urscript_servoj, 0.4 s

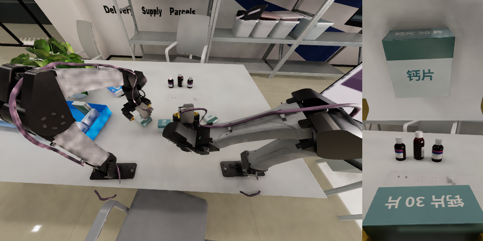R joints 77 89 44 0 73 40, 224 -37 159, 98 -1 -21, 0 -100 6, 64. L joints -19 97 72 -63 -6 109, 295 226 86, 6 8 -99, -78 62 1, 93. Camera -89 -3 547, 58 -2 -82, -2 -100 1
servoj([1.3471, 1.5523, 0.7652, -0.0037, 1.2711, 0.7060]) # right
rq_move(83) # right
servoj([-0.3353, 1.6972, 1.2515, -1.1002, -0.0978, 1.9102]) # left
rq_move(3) # left

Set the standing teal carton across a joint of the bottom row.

servoj([1.3423, 1.6080, 0.7175, 0.0890, 1.2614, 0.7150]) # right
rq_move(113) # right
servoj([-0.3175, 1.7457, 1.1277, -0.8938, -0.0767, 1.9187]) # left
rq_move(2) # left
